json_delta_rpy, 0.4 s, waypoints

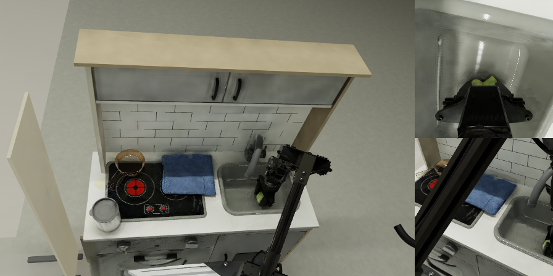R 309 -133 -44, 0 1 -100, -98 -18 0, 37. Camera -198 252 887, 61 -20 -76, -12 -98 15

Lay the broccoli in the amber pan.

{"arm": {"position": {"x": -29.8, "y": 3.8, "z": 70.0}, "rotation": {"roll": -0.7, "pitch": -1.4, "yaw": 11.5}, "grip": 0.00}}
